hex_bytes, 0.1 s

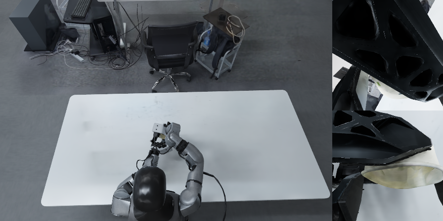R -13 1032 485, -25 93 28, 25 -22 94, 76. L -30 1026 488, 32 -6 95, 49 86 -11, 64. Camera 1196, -1 85 53, 100 1 0

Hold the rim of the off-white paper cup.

7C17F47AB81F84F83629D8047FF8038008008003C5
